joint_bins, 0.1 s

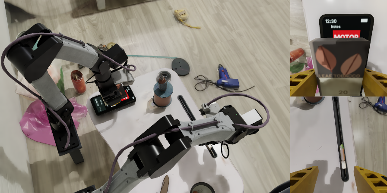R joints 5 133 105 -59 -28 -78, 451 -56 360, 2 49 -87, 99 -10 -3, 56. L joints 20 83 31 -30 2 18, 206 248 310, 14 3 -99, 4 -100 -2, 63. Camera 73 -411 1346, 20 49 -85, 92 -38 0

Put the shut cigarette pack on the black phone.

126 134 138 120 128 121 124 127 128 128 128 127 128 155
